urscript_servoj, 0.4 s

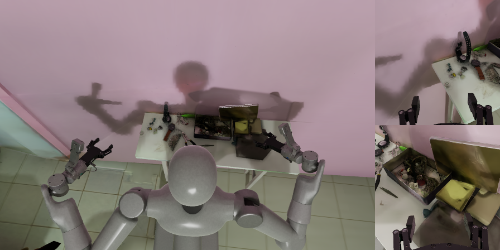R joints -24 51 55 -116 35 52 70, 363 -344 181, 65 60 -47, 65 -75 -6, 71. L joints 64 33 -90 -124 -64 36 -58, 260 420 234, 87 -38 -31, -39 -92 2, 71. Camera -168 20 1206, 50 1 -87, 5 -100 2
servoj([-0.4198, 0.8934, 0.9531, -2.0331, 0.6034, 0.9078, 1.2294]) # right
rq_move(0) # right
servoj([1.1110, 0.5786, -1.5793, -2.1608, -1.1151, 0.6337, -1.0082]) # left
rq_move(0) # left

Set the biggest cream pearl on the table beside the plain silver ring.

servoj([-0.0561, 0.9661, 0.5222, -1.9740, 0.4868, 0.8356, 1.2452]) # right
